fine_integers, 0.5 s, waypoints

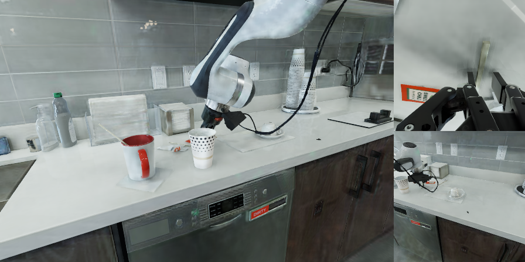R 710 112 17, 33 27 -90, -63 78 0, 28. Camera 41 398 310, 88 -36 -31, -39 -92 -4
71033,11245,1679,-9025,25621,2079,2783

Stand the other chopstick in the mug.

70895,11223,1220,-9053,25571,2050,2826
